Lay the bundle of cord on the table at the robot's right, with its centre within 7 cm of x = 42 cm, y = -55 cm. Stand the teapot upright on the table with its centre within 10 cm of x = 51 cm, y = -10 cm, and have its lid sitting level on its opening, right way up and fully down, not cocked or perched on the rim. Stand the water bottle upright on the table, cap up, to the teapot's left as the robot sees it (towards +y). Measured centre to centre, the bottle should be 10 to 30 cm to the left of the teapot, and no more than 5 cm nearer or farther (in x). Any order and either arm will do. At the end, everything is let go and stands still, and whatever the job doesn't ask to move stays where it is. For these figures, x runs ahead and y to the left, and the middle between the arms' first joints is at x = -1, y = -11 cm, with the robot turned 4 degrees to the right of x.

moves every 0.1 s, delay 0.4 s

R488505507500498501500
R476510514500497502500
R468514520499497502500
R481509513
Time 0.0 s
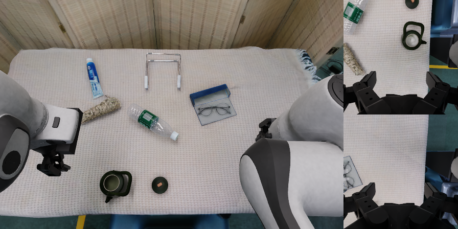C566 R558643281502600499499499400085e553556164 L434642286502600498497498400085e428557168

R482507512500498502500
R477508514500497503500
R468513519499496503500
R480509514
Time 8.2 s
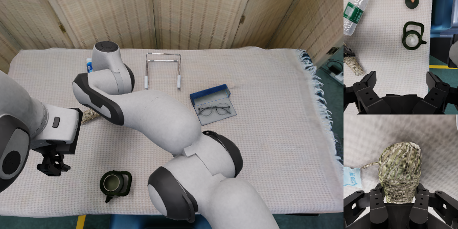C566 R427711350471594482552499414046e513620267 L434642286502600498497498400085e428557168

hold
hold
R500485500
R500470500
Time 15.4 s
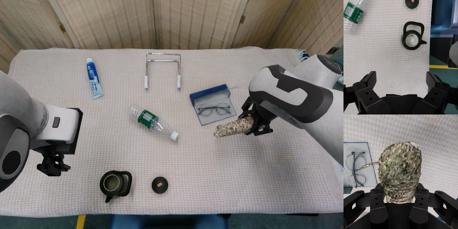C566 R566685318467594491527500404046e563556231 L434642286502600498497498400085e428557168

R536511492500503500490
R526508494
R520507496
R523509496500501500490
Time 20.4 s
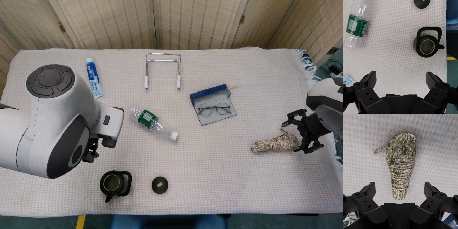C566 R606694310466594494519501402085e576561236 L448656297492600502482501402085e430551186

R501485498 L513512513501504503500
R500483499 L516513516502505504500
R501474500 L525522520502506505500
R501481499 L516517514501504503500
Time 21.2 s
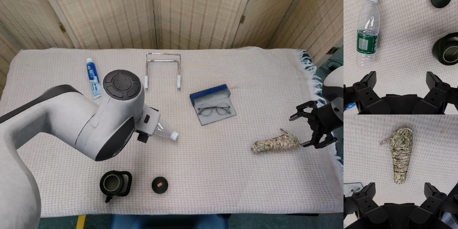C566 R606678310466594494519501402085e572556228 L463670310482598508467502406085e436549210

L513512514502504503500
L516513516502505505500
L524521518502505505500
L516518514501503503500
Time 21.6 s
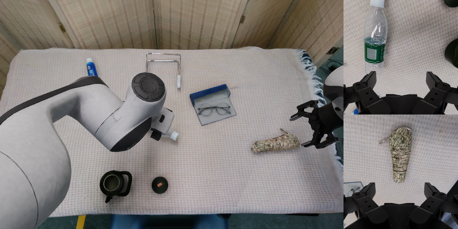C566 R606678309466594494519500402085e572556228 L470677316477597511460501408085e439551222

L509509512502503503500
L509506510502504503500
L513511509501503502500
L509511508500502502500
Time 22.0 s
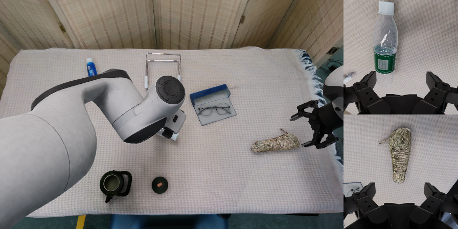C566 R606678309466594493519500402085e572556228 L477684322473595515454501411085e441554233

L504505508
L505503506501501502500
L506505504
L505506504500501501500
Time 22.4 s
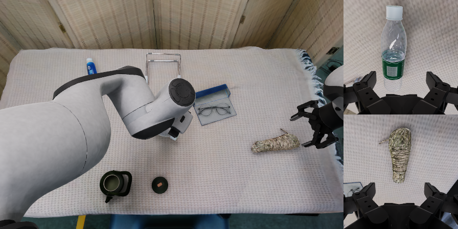C566 R606678309466594493519500402085e572556228 L482688326471594518450501414085e443557239

L503505506500502501500
L504504506
L503503503
L501501501
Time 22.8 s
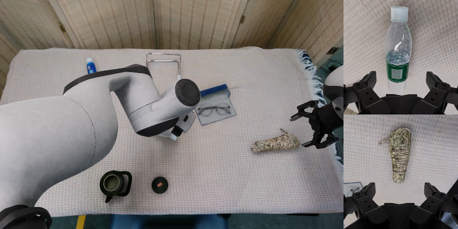C566 R606678309466594493519500402085e572556228 L484690327469593519448500414085e444559243

hold
hold
hold
hold
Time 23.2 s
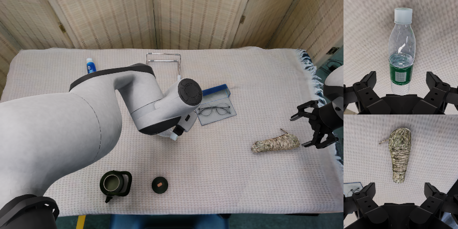C566 R606678309466594493519500402085e572556228 L485691329469593519447500415085e445560245

L496513503501502501500
L493526505501503501500
L492534505
L492530507
L494519508
L496518506
L497516503
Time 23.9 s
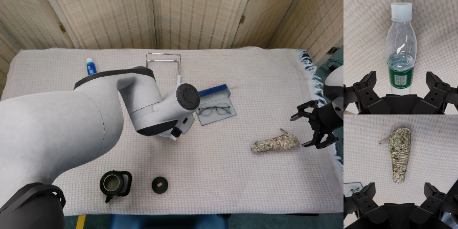C566 R606678309466594493519500402085e572556228 L483698330468593521445500417085e446562248

L497513504
L499505503500501500460
L501501502500501500460
L501500500500500500460
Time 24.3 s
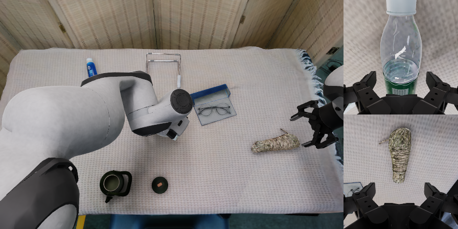C566 R606678309466594493519500402085e572556228 L480707332468593521445500417085e446567254

L500501500500500500460
L500501500500500500460
L500501500500500500460
L500501500500500500460
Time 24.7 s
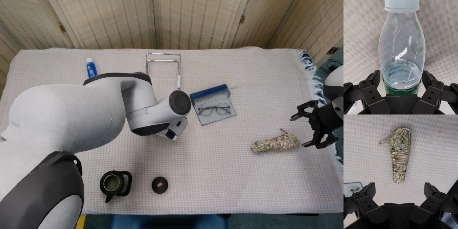C566 R606678309466594493519500402085e572556228 L479709333468593521444500417067e447568256

L500501500500500500460
hold
hold
hold
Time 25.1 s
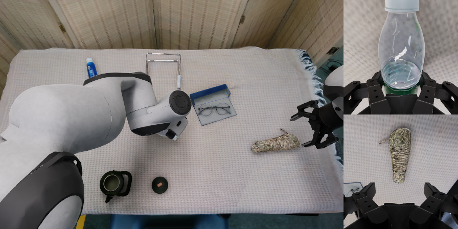C566 R606678309466594493519500402085e572556228 L479709333468592521444500417056e447568256

hold
L499487500
L499474499
L494466499
L491470498
L482475497
L477473497
L485479498
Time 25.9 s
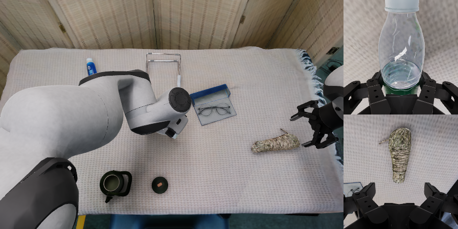C566 R606678309466594493519500402085e572556228 L479703333468592522444500417056e446566253

L497491498
L505502497
hold
L500496501
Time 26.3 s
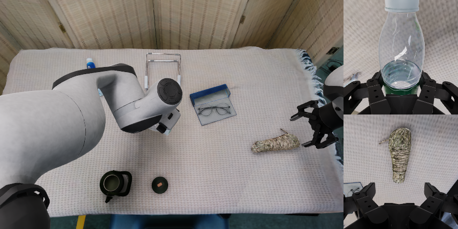C566 R606678309466594493519500402085e572556228 L471692333468592522444500417056e442560245

L500497500
hold
hold
hold
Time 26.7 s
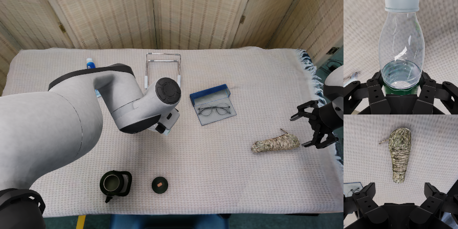C566 R606678309466594493519500402085e572556228 L471692333468592521444500417056e442559244

hold
hold
hold
L496494499496499493490
L491489499493498486490
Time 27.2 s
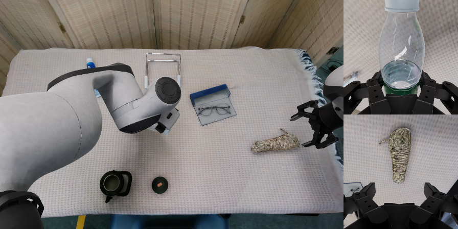C566 R606678309466594493519500402085e572556228 L471692332468592521444500417056e441558243

L486484500492498482490
L488487497492498484490
L495489495491498484490
L493488497491498484490
L488488498491498483490
L489489498491498483490
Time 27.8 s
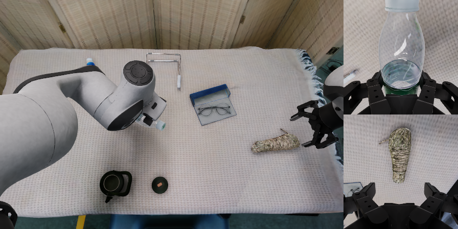C566 R606678309466594493519500402085e572556228 L467687332486598512447503415056e437556239

L491491498492499483490
L490491498492499484490
L488493498492498484490
L488495499491498484490
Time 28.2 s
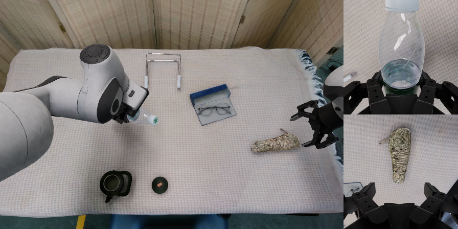C566 R606678309466594493519500402085e572556228 L463682331510599499452504413056e433554236

L487497501491498484490
L487497500492498484490
L486498500492498484490
L485499498492498484490
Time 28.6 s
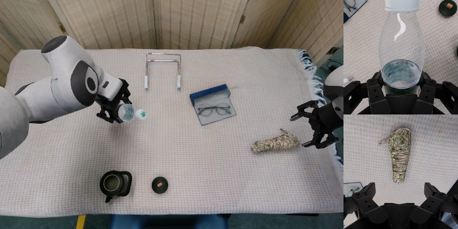C566 R606678309466594493519500402085e572556228 L458679329534593489455505411056e429555237

L484501500491498484490
L483501500491497484490
L484501500492498484490
L483501500492498484490
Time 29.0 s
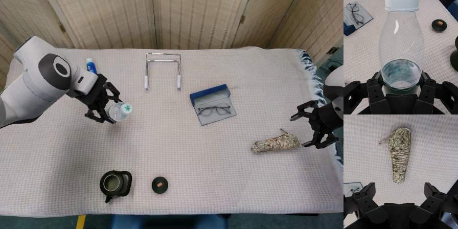C566 R606678309466594493519500402085e572556228 L452677328556580480460505409056e422558243

L483502500491498485490
L483503500492498485490
L486508500493498487490
L489512499494499489490
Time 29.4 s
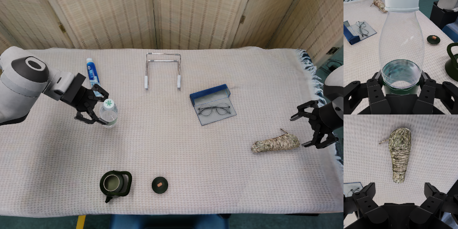C566 R606678309466594493519500402085e572556228 L445678327575561474464503407056e412564250

L494509500497500495490
L498508501
L500508501
L500512499
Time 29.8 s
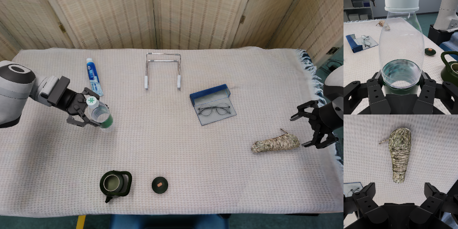C566 R606678309466594493519500402085e572556228 L439679326587541471468501405056e403573257

L498513499
L498510500
L498508500
L499510500
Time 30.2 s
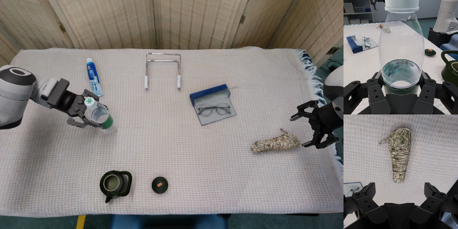C566 R606678309466594493519500402085e572556228 L439682326588538471468501405056e400577259

L499510500
L499507500499500501529
L498504500499500501529
L498502499499500501529
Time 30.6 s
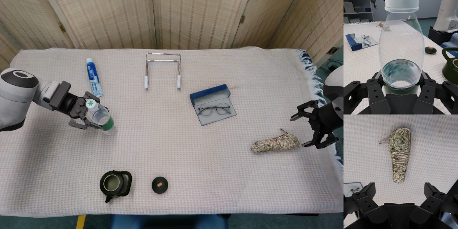C566 R606678309466594493519500402085e572556228 L438686326588537471468501405056e399578261

L499502499500501501521
L499502499500501501512
L499502499
L499502500
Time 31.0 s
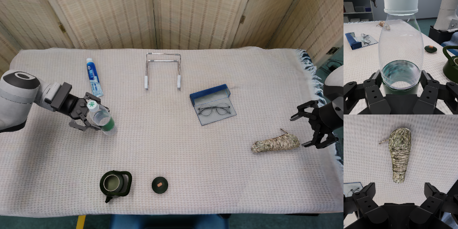C566 R606678309466594493519500402085e572556228 L438687326588537471468501405068e399579261

hold
hold
hold
hold
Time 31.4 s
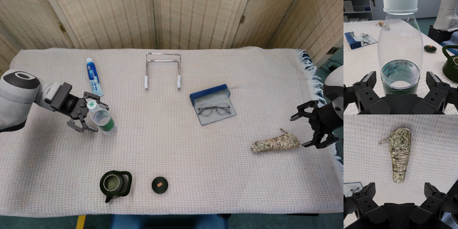C566 R606678309466594493519500402085e572556228 L438687326588538470468500405085e399579262

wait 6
R486501497501497499500 L493497503
R471502494502494499500 L485494505
R461502492503493499500 L480491506
R478500495502496499500 L488494503
R482501496502497500494 L492496503
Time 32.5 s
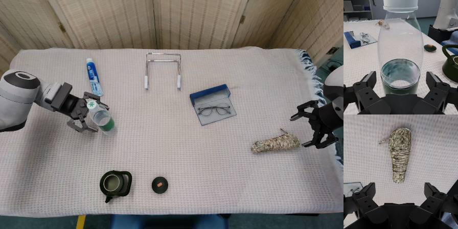C566 R606678309466594493520500402085e571556227 L438688326587538470467500405085e399580262

R475502495502495500494 L489495505
R462502492503493499500 L482492507
R476500495503496499500 L487494504
R481500495502497500500 L492495502
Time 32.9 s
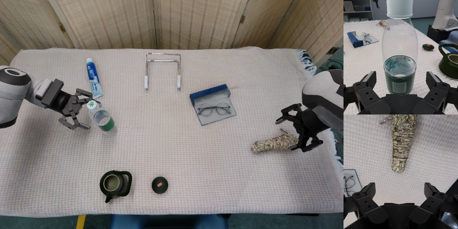C566 R594679307468594493528502404083e567553222 L432685328587538470468500405085e397581261

R476502494502495500500 L493493503
R462502493503493499500 L487489505
R475500496503496499500 L490493503
R481501495502497500494 L492491502
